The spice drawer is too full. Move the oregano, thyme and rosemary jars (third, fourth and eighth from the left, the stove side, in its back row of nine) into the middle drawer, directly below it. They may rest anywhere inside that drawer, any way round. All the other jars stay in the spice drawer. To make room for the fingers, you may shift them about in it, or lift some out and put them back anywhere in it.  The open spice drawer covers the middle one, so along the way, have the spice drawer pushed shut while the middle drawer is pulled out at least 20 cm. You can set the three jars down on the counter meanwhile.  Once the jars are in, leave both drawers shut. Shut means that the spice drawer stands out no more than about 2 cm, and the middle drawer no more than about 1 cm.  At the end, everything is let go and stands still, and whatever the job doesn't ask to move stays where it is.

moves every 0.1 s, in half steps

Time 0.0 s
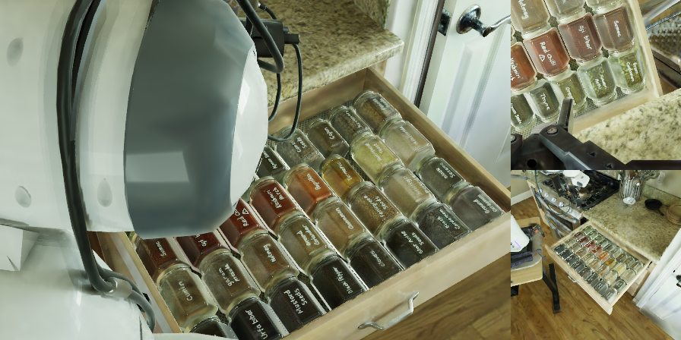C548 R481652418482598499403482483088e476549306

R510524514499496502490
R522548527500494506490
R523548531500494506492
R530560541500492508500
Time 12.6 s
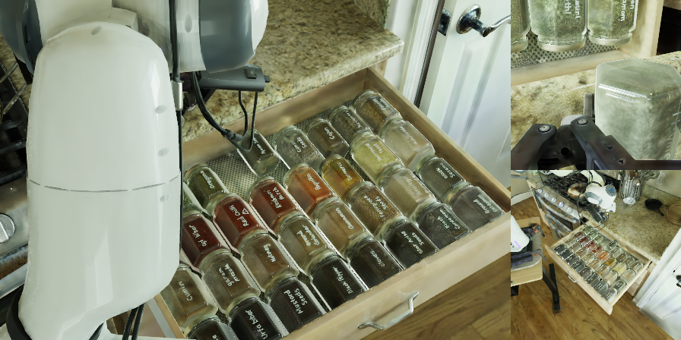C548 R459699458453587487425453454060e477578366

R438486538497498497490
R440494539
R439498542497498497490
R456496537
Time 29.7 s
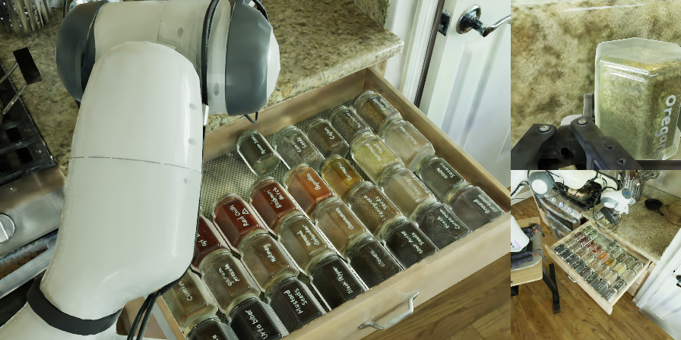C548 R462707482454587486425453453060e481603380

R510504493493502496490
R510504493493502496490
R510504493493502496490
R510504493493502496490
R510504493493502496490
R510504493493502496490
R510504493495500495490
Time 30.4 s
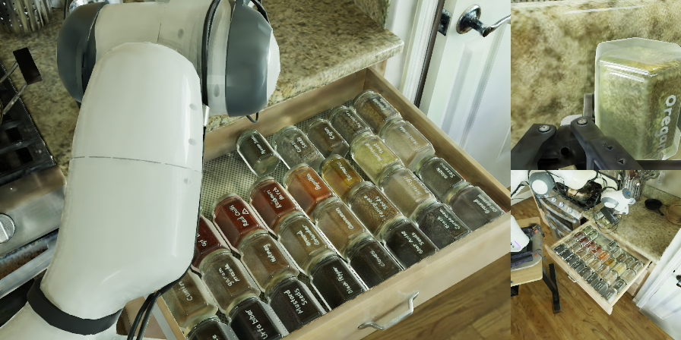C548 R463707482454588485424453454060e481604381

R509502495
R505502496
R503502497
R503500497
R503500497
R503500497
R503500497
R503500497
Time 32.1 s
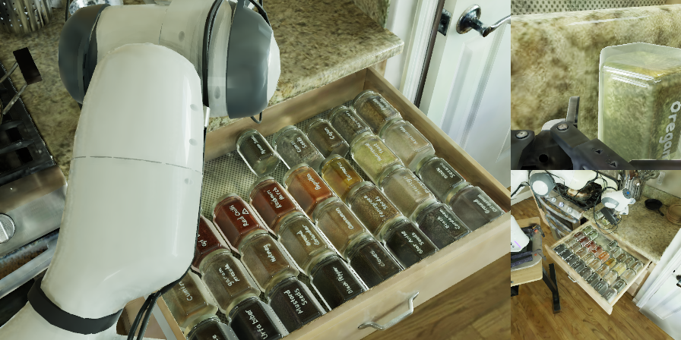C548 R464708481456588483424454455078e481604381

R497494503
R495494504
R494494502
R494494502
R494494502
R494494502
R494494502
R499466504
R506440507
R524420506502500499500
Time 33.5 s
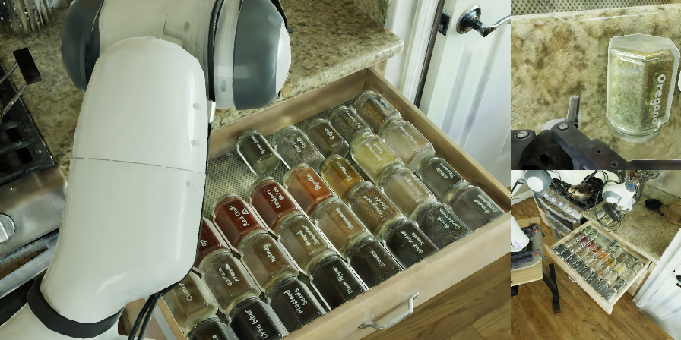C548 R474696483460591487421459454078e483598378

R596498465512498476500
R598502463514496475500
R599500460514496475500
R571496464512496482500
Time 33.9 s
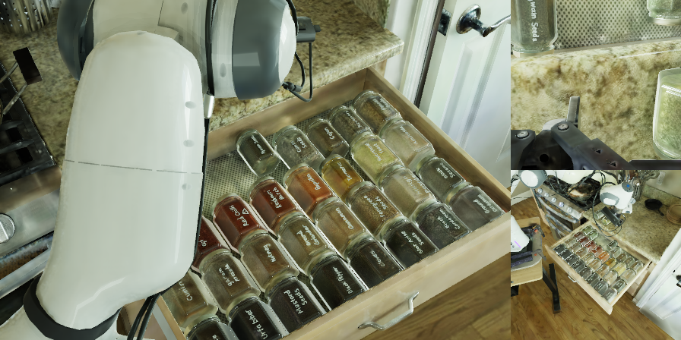C548 R489697481471595493417471453078e484592375

R571494466512496482500
R578496466513494480500
R590498467514494477500
R569496471512494482500
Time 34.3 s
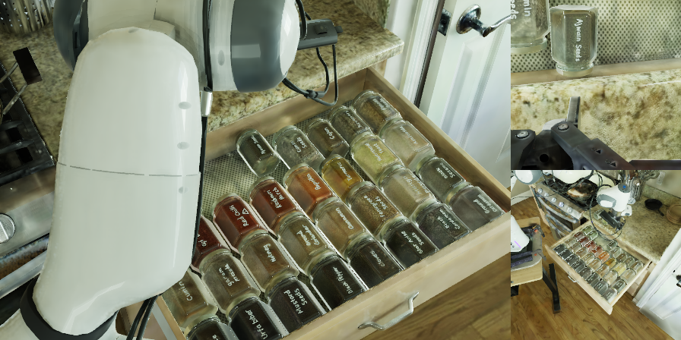C548 R500698478479598498414481452078e485588373

R572498474512496482500
R577502479513496480500
R588506482514494475500
R568504483511494480500
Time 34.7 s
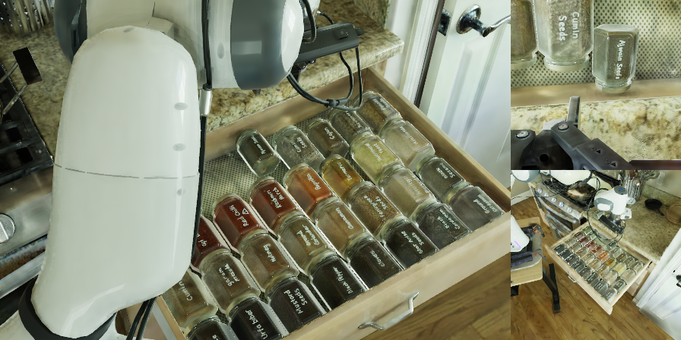C548 R512700477489599503413492451078e485586371

R570508489511494480500
R574512496513494480500
R585516501514494477500
R566514500511494480500
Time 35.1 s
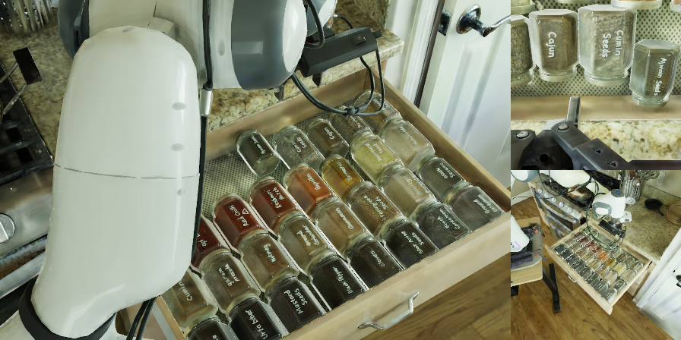C548 R523702478498600509413503451078e486586371

R570522505511494480500
R575526510513494478500
R587532515514494475500
R569526510509496481500
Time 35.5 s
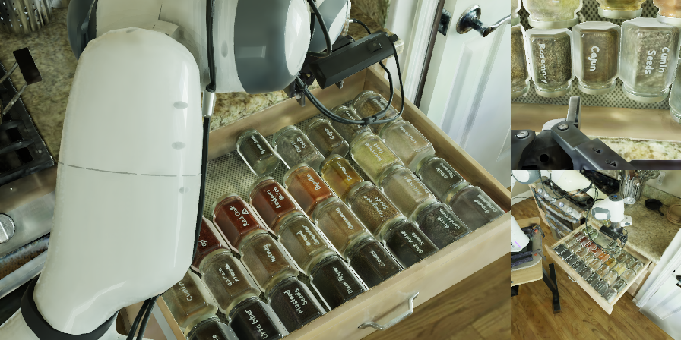C548 R533706479507599514414513452078e487589372

R574526513509494481500
R580526519511494478500
R592528524514494475500
R573522523511494480500
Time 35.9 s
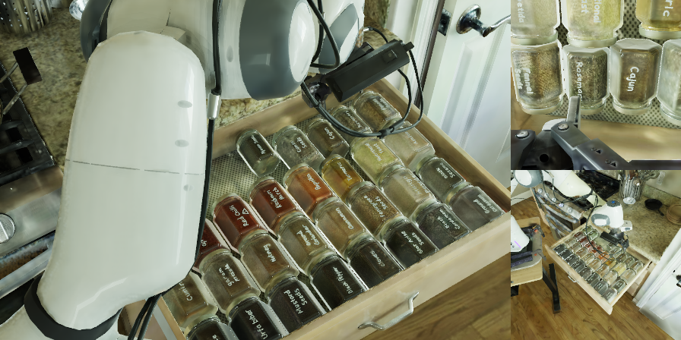C548 R543710480516597519415523453078e489593374

R569536524513494478500
R563542526512494476500
R561546525511494474500
R554546522512494476500
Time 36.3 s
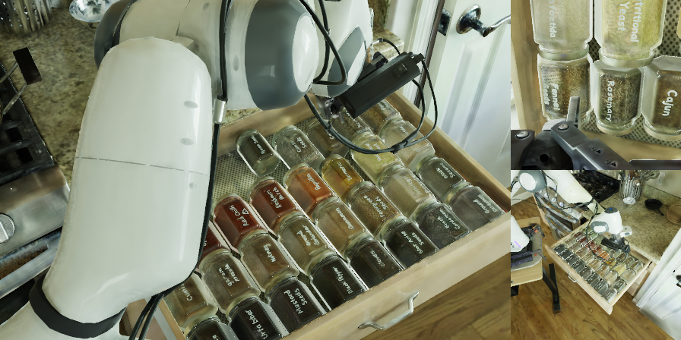C548 R552717482524594525418533453078e490599377

R539528520509496481500
R524524518508496483500
R516518519506498486500
R511518516506498486500
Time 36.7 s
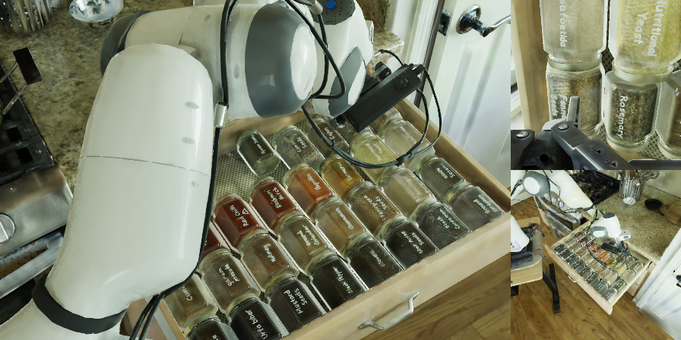C548 R555722483529592528420539454078e490604379

R510518514505498488500
R511516511505498488500
R511514511505500488500
R513512511505500488500
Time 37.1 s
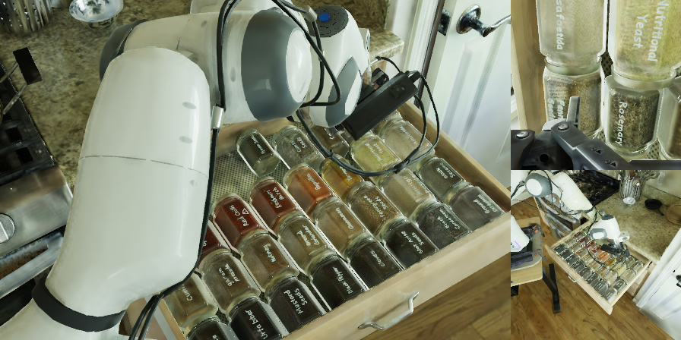C548 R555725483532590529422542455078e489607380

R511512511505500488500
R510508512503498489500
R510502512504498491500
R510496512502498493500
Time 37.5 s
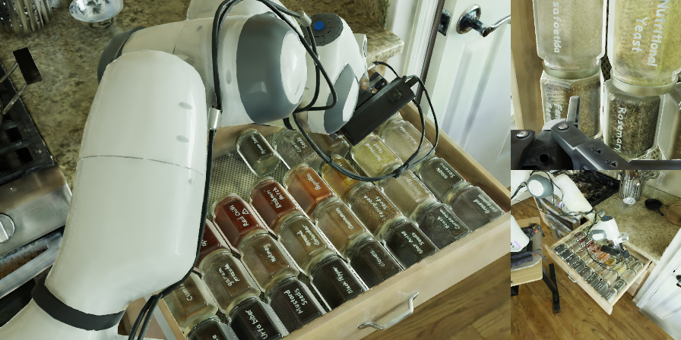C548 R555728483533589530422544455078e488609381

R510494512502498493500
R509492510502498493500
R508494508502498493500
R508494508502498493500
R508494508502498493500
R508494508502498493500
R508494508502500493500
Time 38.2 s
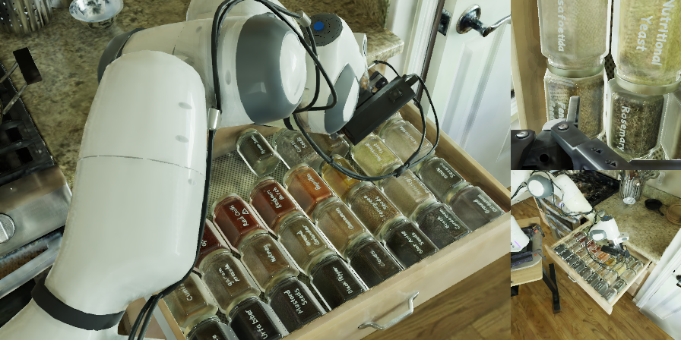C548 R556727484534589531423546455078e488609381

R506496507
R502498506
R501498504
R503498503
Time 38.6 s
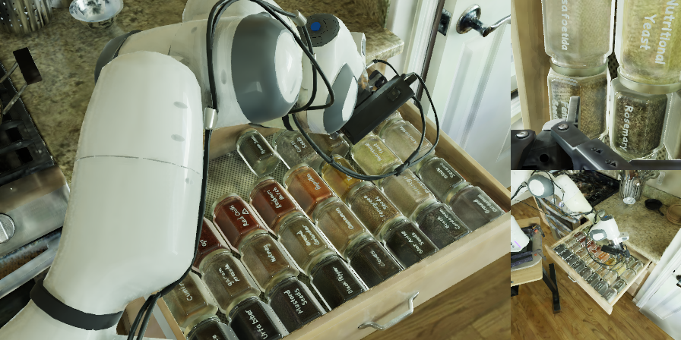C548 R556727484536588531424547455078e487610382

R503498503
R503498503
R503498503
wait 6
R501520498
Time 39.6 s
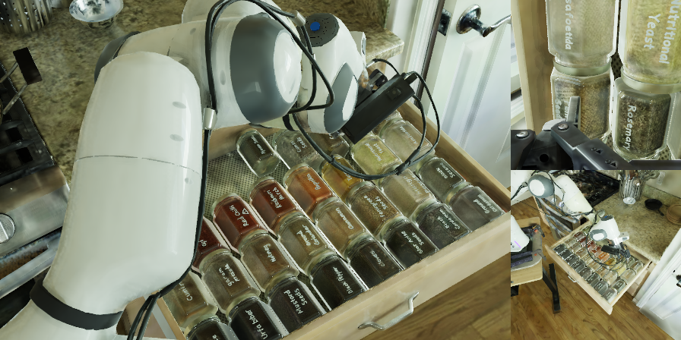C548 R557727485536588531424547455078e487610382

R503538497
R506556498
R506564500
R502552514
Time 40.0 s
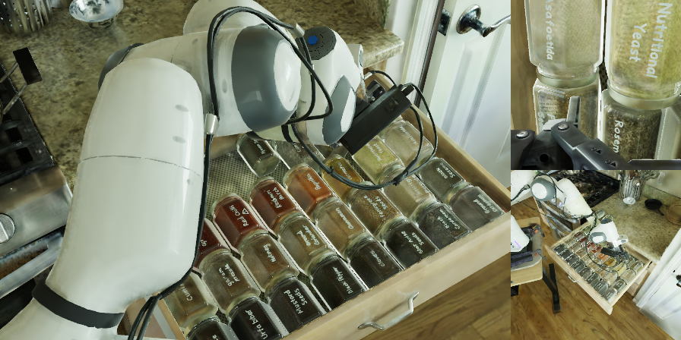C548 R556734484537588531424547455078e487615383

R497534526
R490516538
R485504544
R483506542
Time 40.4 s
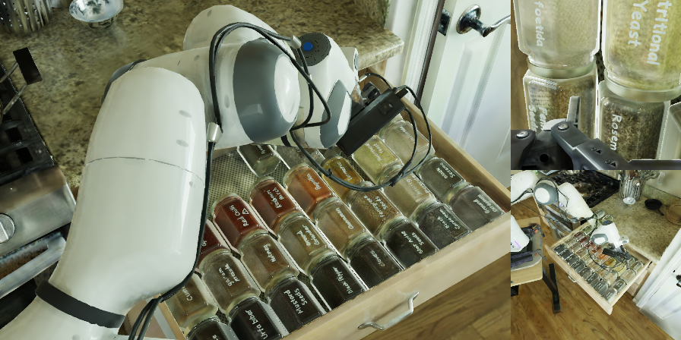C548 R555737488537587533425549455078e487621384

R482510540
R485518537
R491526534
R498524523
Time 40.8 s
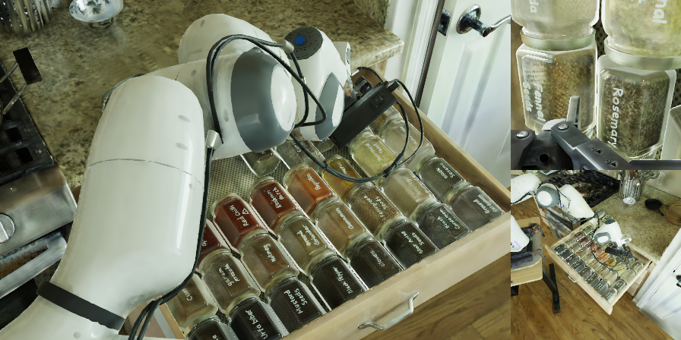C548 R552739494537587533425548455078e486625384

R506526515
R510526507
R512526505
R511520503
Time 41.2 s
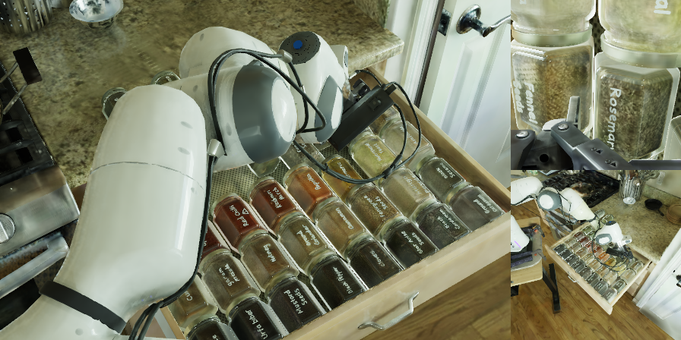C548 R552742496537587533425549455078e487630384

R513518501
R516516498497502505500
R517518495495502505500
R517518493495502505500
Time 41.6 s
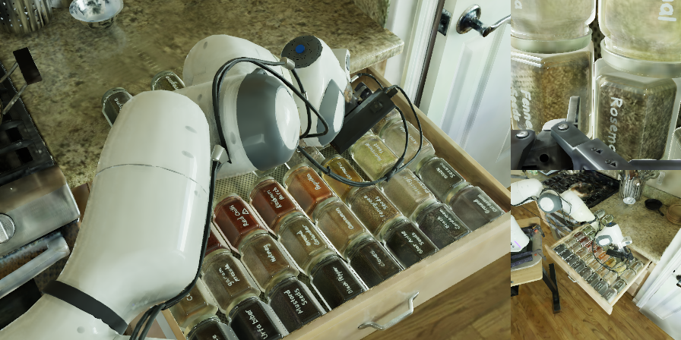C548 R554744496537587533425549455078e488633384

R511514495495502505500
R507510496
R503506497
R503504497
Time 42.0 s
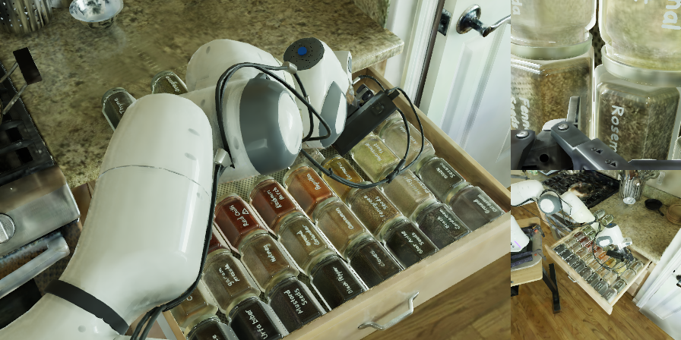C548 R554745496537587533425549455078e489635384

R503504495
R505504495
R505504495
R505504495
R505504495
R504506493
R504506493
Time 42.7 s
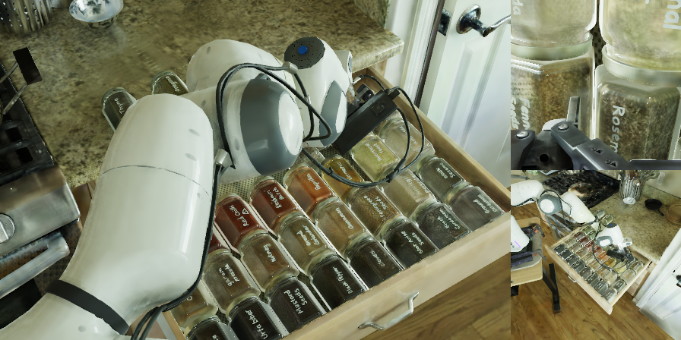C548 R555745496537587532425549455078e489635384

R503504495
R501504498
R499504498
hold
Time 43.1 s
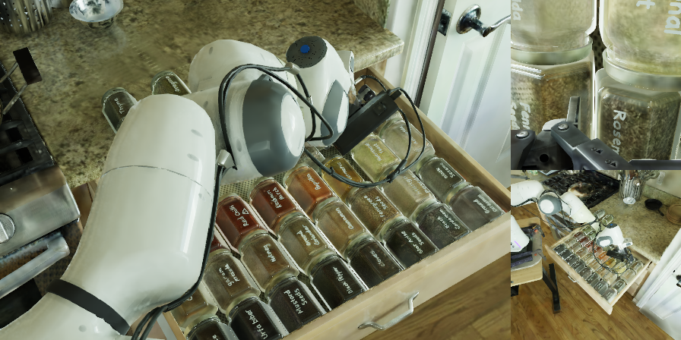C548 R555745495537588531424548456078e489635384

hold
hold
hold
hold
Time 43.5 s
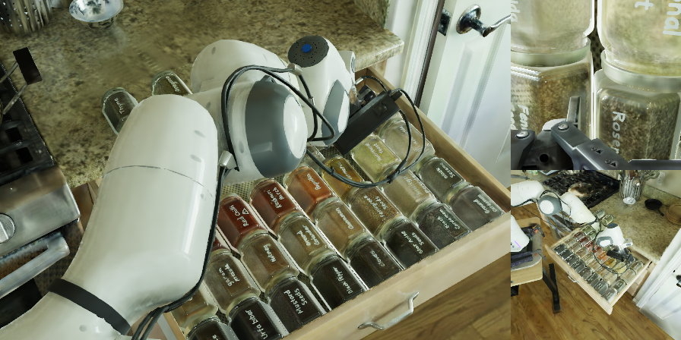C548 R555746495536588531423547456078e490635384

hold
hold
hold
hold
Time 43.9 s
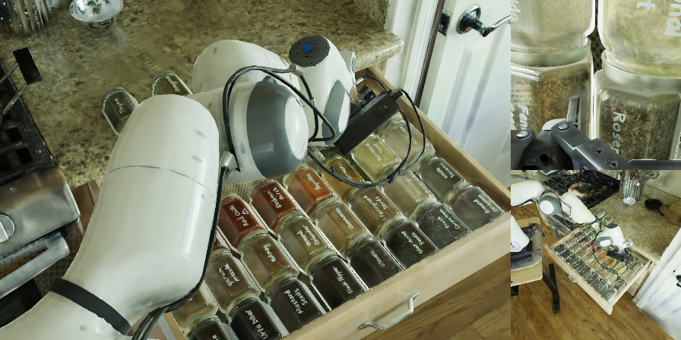C548 R555746495536588531424547455078e490635384

R499498498500498500460
R499498498500500500460
R499498498500500500460
R499498498502500499460
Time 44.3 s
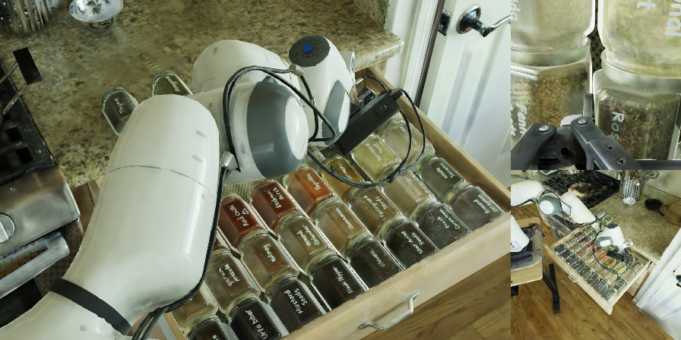C548 R555746495536588531424546455060e490635384

R499498498502500499460
R499498498502500499460
R499498498502500499460
hold
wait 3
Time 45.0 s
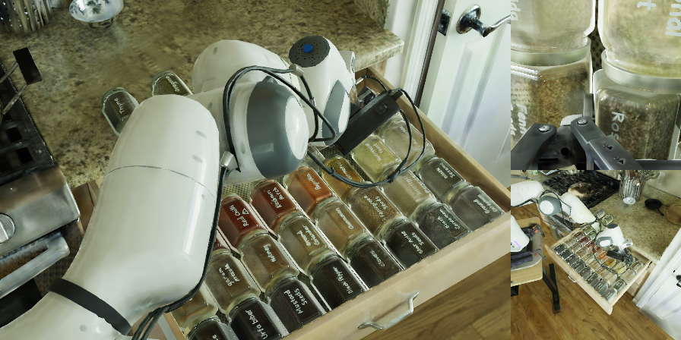C548 R555746495536588531424547455060e490635384

R495476497505500503490
R490452494507500504490
R489424491515500508490
R490398488518502514490
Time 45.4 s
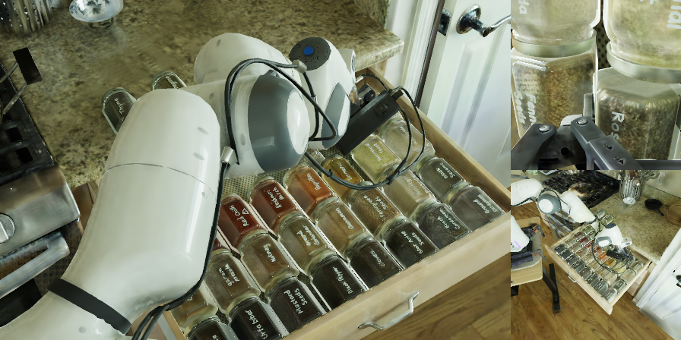C548 R554742496534586537424549457060e491630383

R488376480517502516490
R488362472514502515490
R476346459507502509490
R465338448497502505490
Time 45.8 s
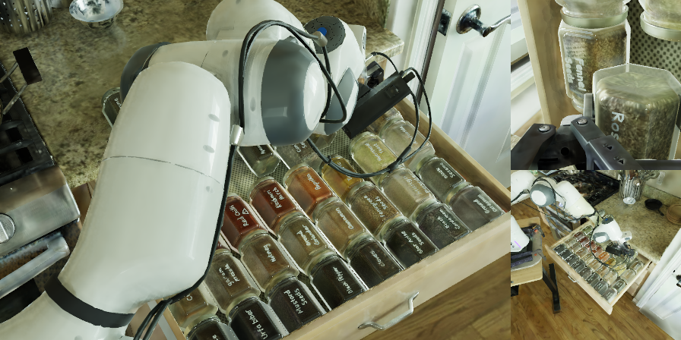C548 R554724496530584544422549461060e492613381

R447336442492502502490
R435336437487502499490
R422374443485504498490
R412410454485506498490
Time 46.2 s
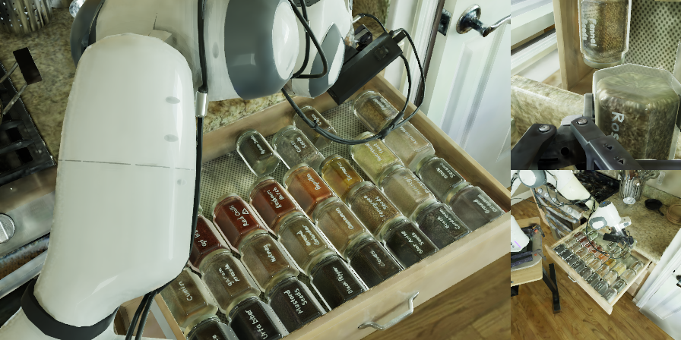C548 R544703493531585543423549458060e484594376

R409442465487508499490
R436466472489508499490
R441476481491508498490
R443480489493508498490
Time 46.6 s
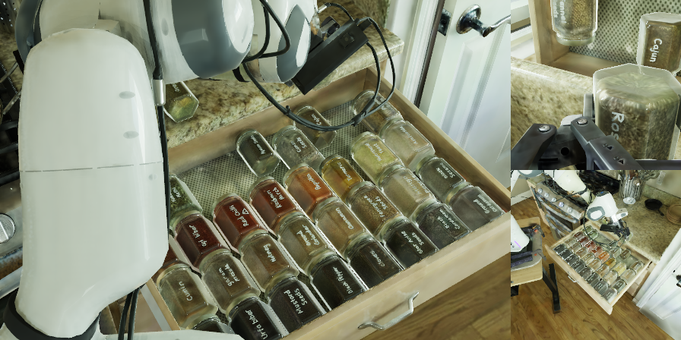C548 R530700491531587539424547455060e474589374

R432480496493510498490
R444478499495508497490
R438476503495508497490
R437476505495508495490
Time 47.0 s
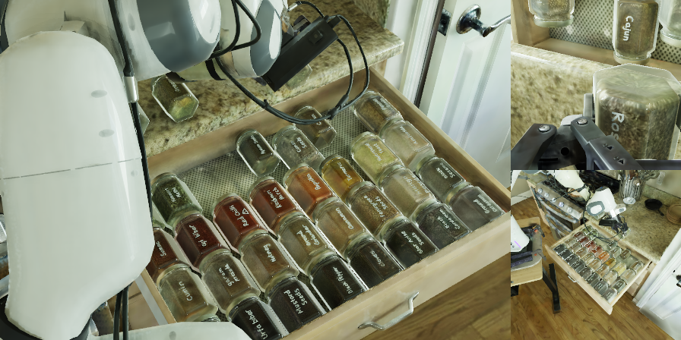C548 R518700492531587537424547454059e467588373

R431478507493510496490
R446478507495510495490
R443482512495508495490
R444484516496508493490
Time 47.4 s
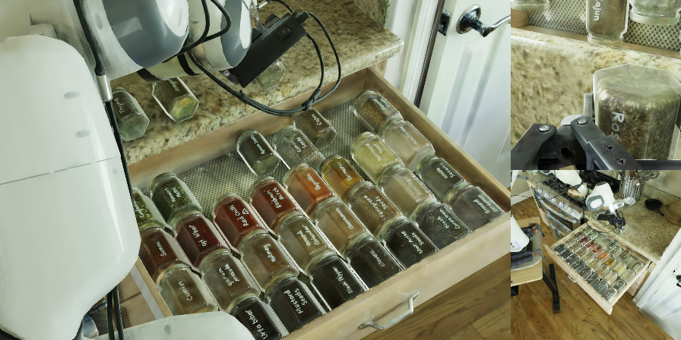C548 R506700492532588534424545453060e460588372

R445486519496508493490
R462486521498508492490
R475496523498508494490
R490504524500508494490
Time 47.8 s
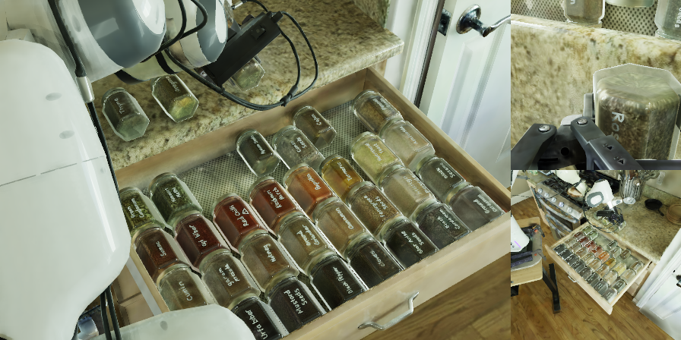C548 R497701492532589533425545452060e455589372

R498510521500510494490
R502504522500508494490
R504502522500508494490
R506498521503508495490
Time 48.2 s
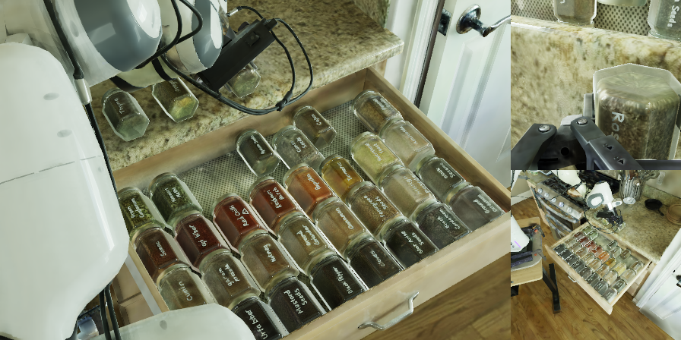C548 R495705492533589532425545452060e454592373

R508498521503508495490
R510498520503508495490
R508500523503506495490
R506500523503506495490
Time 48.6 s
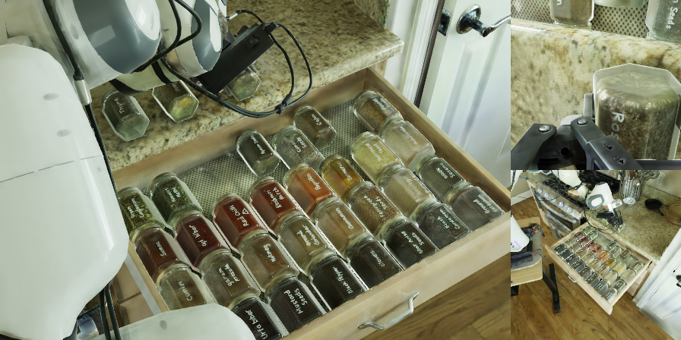C548 R495707492533589531425545452060e454593374

R508500521503506495490
R507500519503506495490
R509500516503508497490
R509500516503508497490
R509500516503508497490
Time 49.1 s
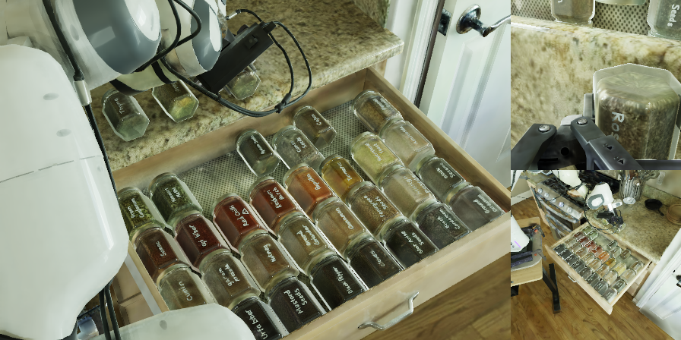C548 R495707493534589532425545452060e454594374

R509500516503506497490
R509500516501506496490
R509500516501506496490
R509500516501506496490
R508500514501506498490
R508500514501506498490
R510500512501506498490
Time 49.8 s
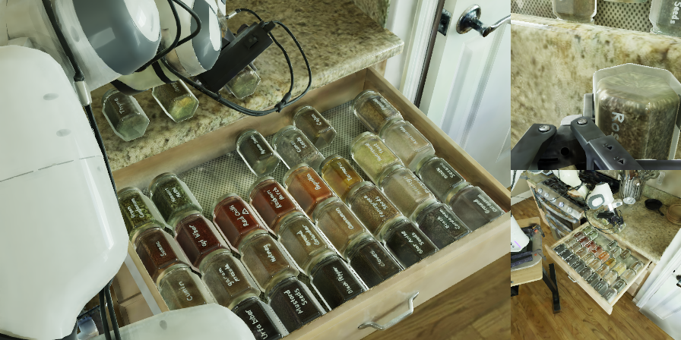C548 R495707494534589532425546453060e454594374

R509500510501506498490
R508500508501506498490
R508500508501506498490
R508500508501506498490
R508500506499506498490
R508500506
R508500506
R508500506
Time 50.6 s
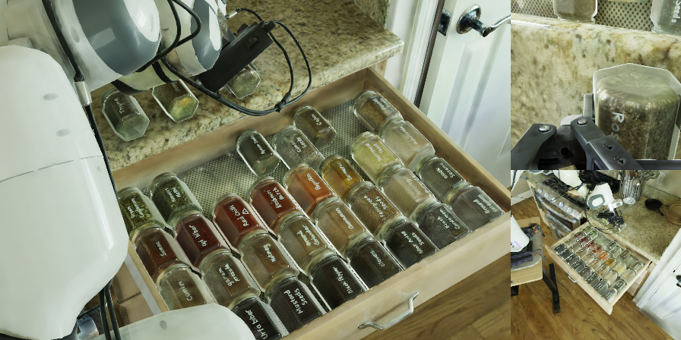C548 R495707494534588532424546453060e454595374

R508500506
R506500507
R505500505
hold
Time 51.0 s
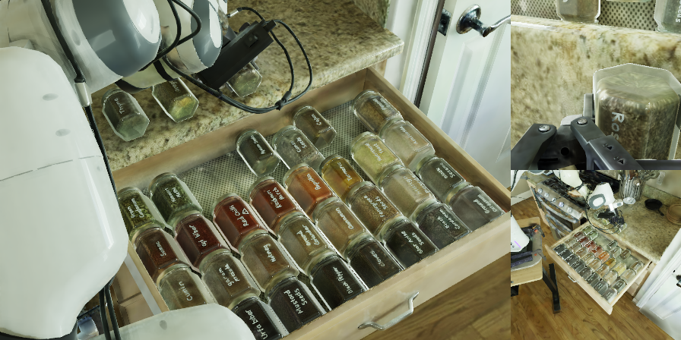C548 R496707495535588531424546455060e453596375

hold
hold
hold
hold
R499500498499500498519
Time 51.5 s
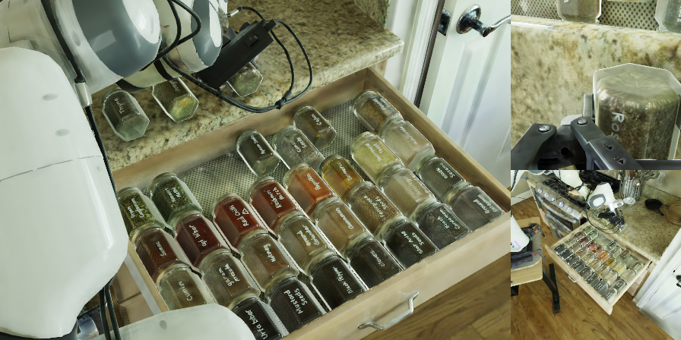C548 R496707495535588531424546455060e453596375

R499500498499500498519
R499500498499500498519
R499498498500500500512
R498494501
